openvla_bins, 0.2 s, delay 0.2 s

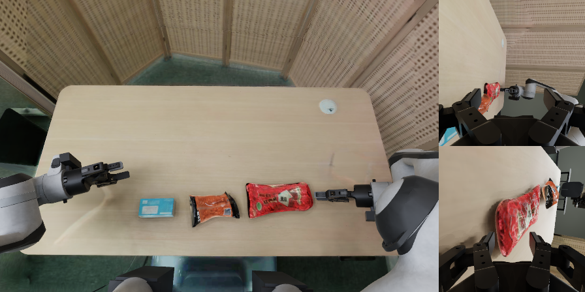R 358 178 844, -88 11 46, -47 -32 -82, 48. L -293 74 731, 94 -23 24, 13 -40 -91, 85. Camera 903, 0 -36 -93

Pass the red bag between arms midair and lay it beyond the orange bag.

133 123 114 128 128 128 255 128 128 128 128 128 128 254
